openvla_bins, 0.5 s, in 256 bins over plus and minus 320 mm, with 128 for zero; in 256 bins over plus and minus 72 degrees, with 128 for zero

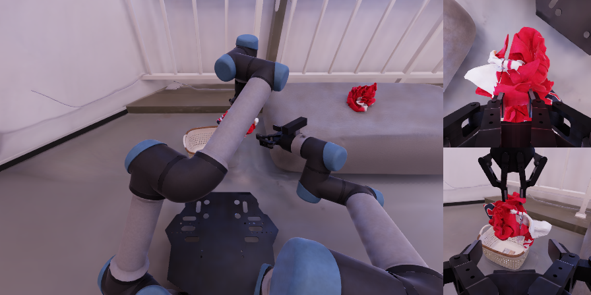R 180 -64 794, -52 -33 79, 83 -41 38, 85. L 91 -161 875, 1 69 73, -82 42 -38, 26. Camera 1002, -1 -69 -73

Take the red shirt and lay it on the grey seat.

124 127 133 128 128 128 254 128 128 128 128 128 128 1
